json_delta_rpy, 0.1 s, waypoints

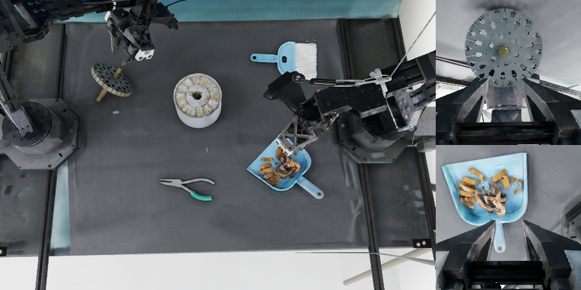R -61 -226 154, 0 0 -100, 61 -80 0, 29. L 180 230 133, -35 48 -81, -81 -59 0, 37. Camera -319 -11 993, 28 -2 -96, -2 -100 1

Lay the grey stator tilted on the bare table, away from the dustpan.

{"right": {"position": {"x": -0.3, "y": -0.1, "z": -0.3}, "rotation": {"roll": 0.2, "pitch": 0.1, "yaw": 0.0}, "grip": 0.43}, "left": {"position": {"x": 1.8, "y": -4.8, "z": 8.4}, "rotation": {"roll": -1.6, "pitch": -1.2, "yaw": -0.3}, "grip": 0.56}}
